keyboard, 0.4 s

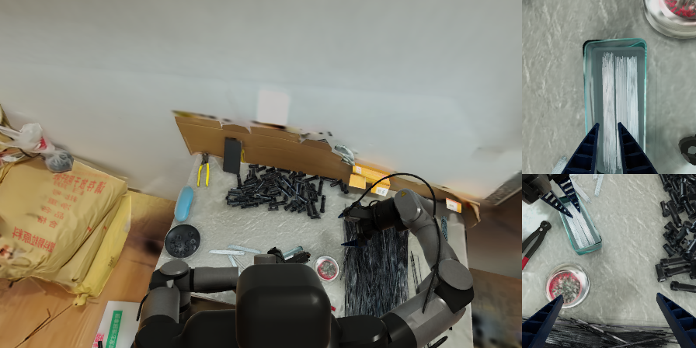R 311 1141 417, -59 81 0, 0 0 100, 98. L 101 1265 335, 28 87 41, 40 28 -87, 18. Camera 1313, 1 87 49, 100 -2 0

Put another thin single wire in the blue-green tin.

L> a31 r6 s2 k3 e15 l2 x1
